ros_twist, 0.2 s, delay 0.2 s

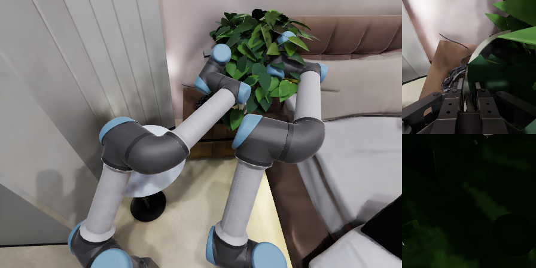R 857 -361 644, 58 18 -79, 16 -98 -11, 13. L 816 -127 646, 69 3 -72, 15 -98 10, 13. Camera -105 -23 1187, 68 -3 -73, -4 -100 0

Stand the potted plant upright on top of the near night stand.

right_twist: {linear: {x: 0.054, y: 0.005, z: -0.018}, angular: {x: 0.00, y: 0.00, z: 0.00}}
right_gripper: {position: 0.000}
left_twist: {linear: {x: 0.057, y: 0.007, z: -0.015}, angular: {x: 0.00, y: 0.00, z: 0.00}}
left_gripper: {position: 0.000}
